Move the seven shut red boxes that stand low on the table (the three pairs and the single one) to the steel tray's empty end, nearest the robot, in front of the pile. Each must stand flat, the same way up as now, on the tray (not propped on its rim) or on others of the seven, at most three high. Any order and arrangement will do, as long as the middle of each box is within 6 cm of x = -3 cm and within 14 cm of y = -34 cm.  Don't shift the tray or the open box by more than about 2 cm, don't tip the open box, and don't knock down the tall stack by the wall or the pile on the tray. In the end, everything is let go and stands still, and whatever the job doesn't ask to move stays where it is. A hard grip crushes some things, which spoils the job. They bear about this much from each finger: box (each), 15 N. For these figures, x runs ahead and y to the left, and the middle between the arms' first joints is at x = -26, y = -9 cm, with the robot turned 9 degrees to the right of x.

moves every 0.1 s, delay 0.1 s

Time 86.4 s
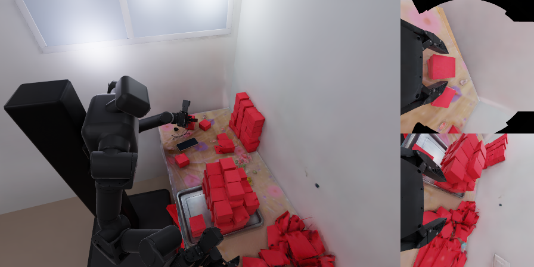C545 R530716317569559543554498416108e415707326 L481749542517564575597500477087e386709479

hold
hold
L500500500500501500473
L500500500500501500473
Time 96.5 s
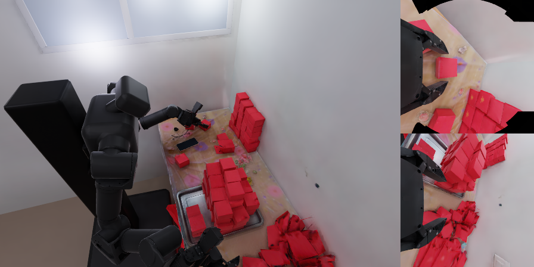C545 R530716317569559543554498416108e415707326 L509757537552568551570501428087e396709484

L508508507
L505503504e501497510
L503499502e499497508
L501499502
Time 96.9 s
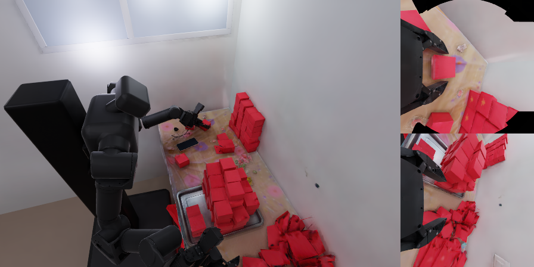C545 R530716317569559543554498416108e415707326 L511759539552568551570500428087e398709487

hold
hold
hold
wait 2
L500499500500500499473
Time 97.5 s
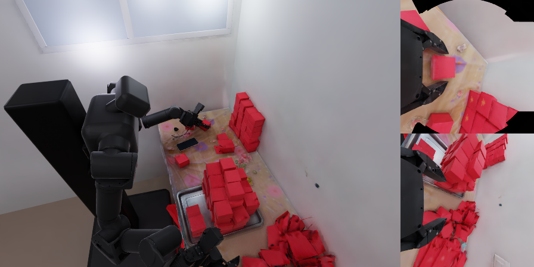C545 R530716317569559543554498416108e415707326 L511760539552568551570500428087e398708487

L500499500500500500473
L499500499500500500479
L500499500500500500492
hold
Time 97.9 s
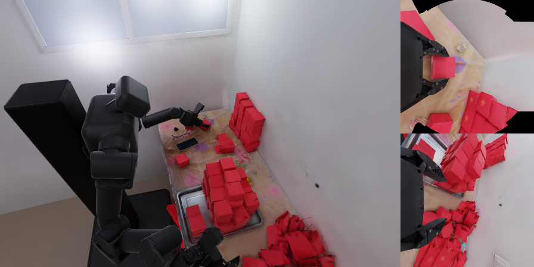C545 R530716317569559543554498416108e415707326 L511759539552568551570500428063e398708487

hold
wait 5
L496491496500500500495
L492481492500501500507
L488476475500508500500
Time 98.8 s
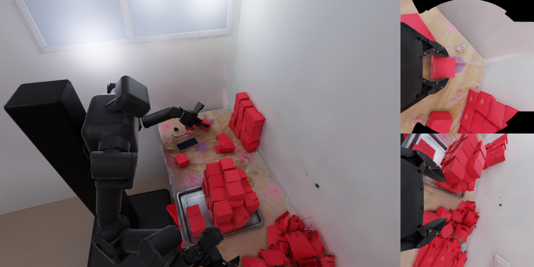C545 R530716317569559543554498416108e415707326 L510755537553568551569500428062e395708487

L484475461500514500500
L485482446500521500500
L488489435500526500500
L490493429500527501500
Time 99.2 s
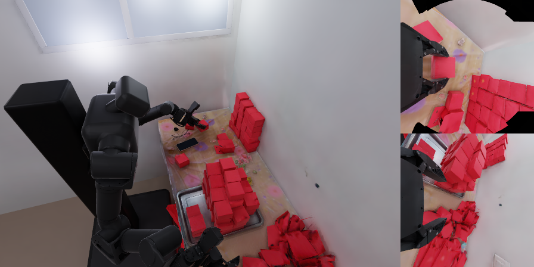C545 R530716317569559543554498416108e415707326 L505746517566567534546499411062e385704491

L492493428500526501500
L495491428501525501500
L496491427500525501500
L495491427500527500500
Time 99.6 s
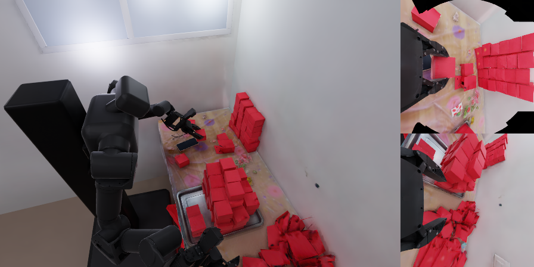C545 R530716317569559543554498416108e415707326 L502742483573568504506500400062e379698499

L492491429500527500500
L487492429500529500500e509490521
L485492431500532500500e514488524
L480494435500532500500
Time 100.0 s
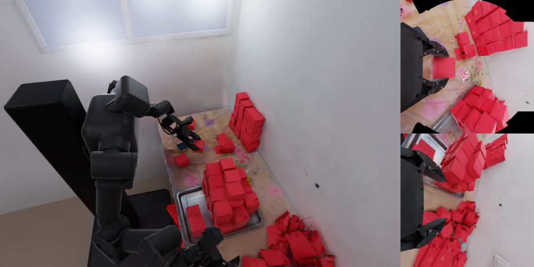C545 R530716317569559543554498416108e415707326 L497739458569568476468500405062e382693508

L478495441500532500500
L475497442500532500500
L475497445501532499500
L475499440500533500500
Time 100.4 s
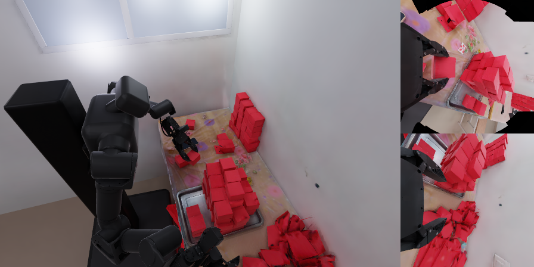C545 R530716317569559543554498416108e415707326 L486738434551568447428500430062e394688517

L477499438500532500500
L486500434500526499500
L494500430500521499500
L505499428499514500500
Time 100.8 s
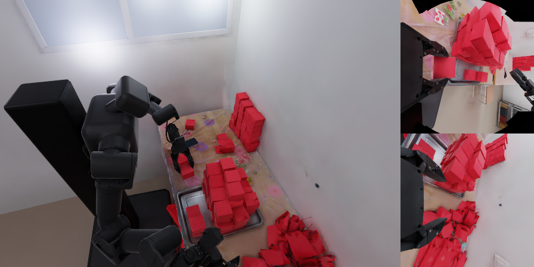C545 R530716317569559543554498416108e415707326 L479738407527568432407500463062e413693511

L515500431500508500500
L518500434500505500500
L519500437500503499500e536517441
L517504446e526511449
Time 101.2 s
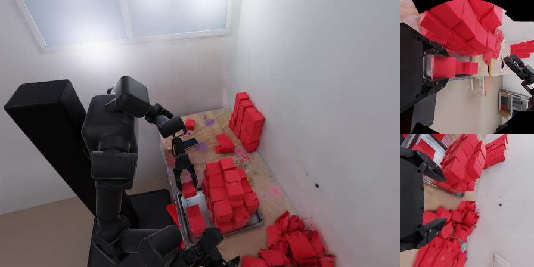C545 R530716317569559543554498416108e415707326 L487738380523568430405501470062e431702491

L510508452500502501500
L509516469
L507521479
L503521490
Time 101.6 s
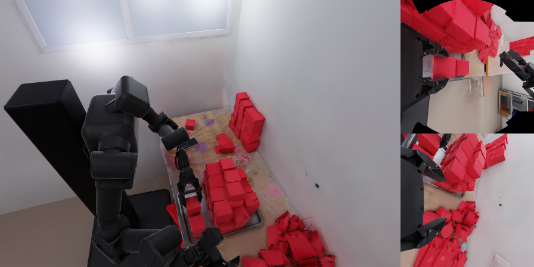C545 R530716317569559543554498416108e415707326 L490743365521568430404501471062e437704478

L500515495
L500508498
L499504499
L499502499
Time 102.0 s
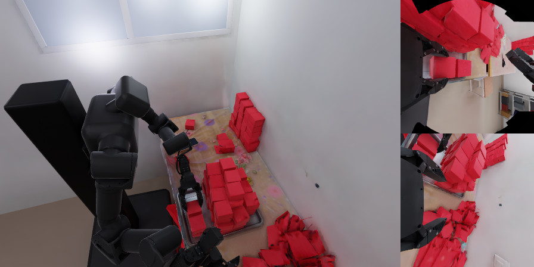C545 R530716317569559543554498416108e415707326 L491746364521568430404500471062e437705477

L499501499
L499501499
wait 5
L500500500500500500516
L500500500500500500516
L498493507500500500512
